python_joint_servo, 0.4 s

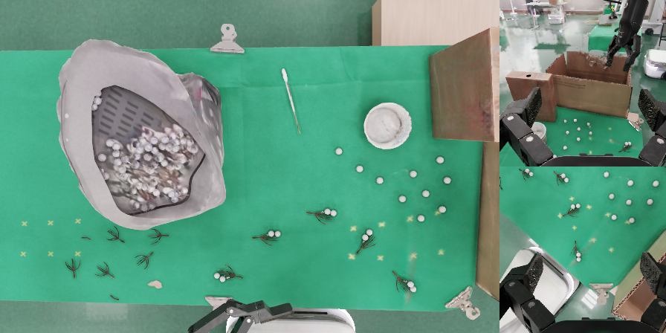R joints -69 20 111 79 -70 -91 66, 362 -272 300, 16 46 -87, 60 -75 -29, 99. L joints -54 33 11 -74 43 85 -11, 376 84 466, 25 -95 -16, -97 -25 -1, 99. Camera 625 126 889, -10 6 -99, 2 -100 -6
right.servo_j([-1.206, 0.343, 1.929, 1.378, -1.224, -1.584, 1.159])
right.gripper.move(0.099)
left.servo_j([-0.951, 0.579, 0.189, -1.295, 0.754, 1.486, -0.187])
left.gripper.move(0.099)

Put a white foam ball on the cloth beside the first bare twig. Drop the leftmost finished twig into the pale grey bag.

left.servo_j([-0.639, 0.430, -0.076, -1.311, 0.795, 1.497, -0.177])
